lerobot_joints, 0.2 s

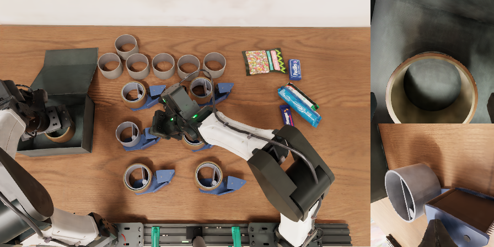R joints 43 117 71 -7 -30 57, 304 135 64, 4 71 -71, -6 -70 -71, 0. L joints 32 102 65 -34 5 13, 329 445 69, 30 11 -95, 33 -94 0, 95. Camera 77 38 777, 33 -1 -94, -1 -100 1
{"right_j1.pos": 42.8, "right_j2.pos": 117.1, "right_j3.pos": 71.3, "right_j4.pos": -7.4, "right_j5.pos": -30.2, "right_j6.pos": 56.6, "right_grip.pos": 0, "left_j1.pos": 31.7, "left_j2.pos": 101.9, "left_j3.pos": 64.7, "left_j4.pos": -34.1, "left_j5.pos": 4.8, "left_j6.pos": 12.7, "left_grip.pos": 99}

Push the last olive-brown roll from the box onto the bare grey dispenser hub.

{"right_j1.pos": 43.0, "right_j2.pos": 118.0, "right_j3.pos": 70.8, "right_j4.pos": -7.9, "right_j5.pos": -29.5, "right_j6.pos": 56.4, "right_grip.pos": 0, "left_j1.pos": 31.6, "left_j2.pos": 102.1, "left_j3.pos": 64.6, "left_j4.pos": -34.0, "left_j5.pos": 4.8, "left_j6.pos": 12.6, "left_grip.pos": 100}
